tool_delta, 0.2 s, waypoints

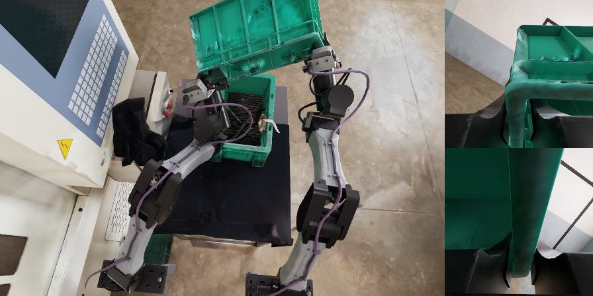R 270 513 547, -18 -46 87, 86 -50 -10, 20. L -36 574 518, -29 -53 80, 85 -52 -4, 20. Camera 906, 1 92 40, 100 -1 0

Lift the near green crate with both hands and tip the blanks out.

R478503490497502504480 L473510493488492503480
